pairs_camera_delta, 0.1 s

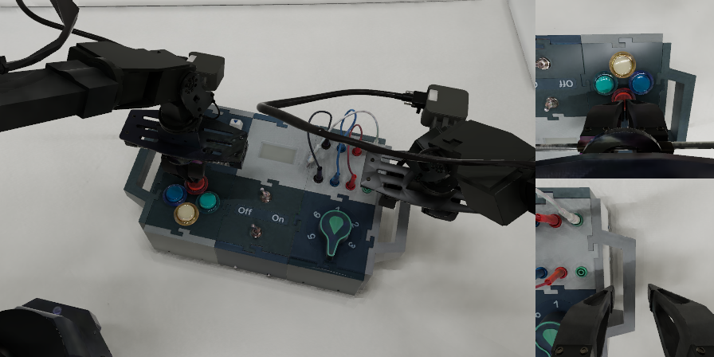R 189 32 691, 6 28 96, 97 22 -12, 33. L -102 -6 711, -1 47 88, -97 -22 11, 0. Camera 741, 0 -46 -89

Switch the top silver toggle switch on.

R: grip=-1 | L: position x=+34 y=-3 z=-13 rotation rx=+0.9 ry=+0.4 rz=-0.4
